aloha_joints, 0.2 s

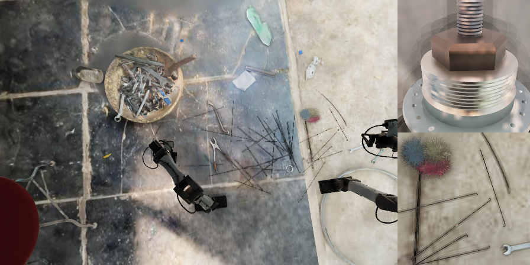R joints -13 77 99 -83 -6 -12, 278 -446 316, 50 -1 -87, 1 -100 2, 98. L joints 35 120 86 -58 0 48, 312 621 20, -3 -1 -100, -21 -98 2, 64. Camera 259 442 1343, 14 -2 -99, -14 -99 0
[0.617, 2.095, 1.503, -1.007, -0.005, 0.829, 0.65, -0.221, 1.338, 1.734, -1.452, -0.096, -0.217, 1.00]

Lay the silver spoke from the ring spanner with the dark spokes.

[0.624, 2.039, 1.631, -1.177, 0.023, 0.870, 0.65, -0.221, 1.338, 1.734, -1.452, -0.096, -0.217, 1.00]
